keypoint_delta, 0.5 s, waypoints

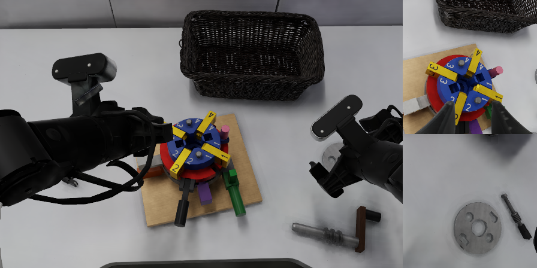R 228 538 284, -4 80 60, 75 -37 55, 98. L -69 442 265, 41 70 58, 91 -38 -18, 24. Camera 698, 1 87 50, 100 -1 0

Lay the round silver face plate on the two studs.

R543538551490510439517557439 L454482456513482506510499499
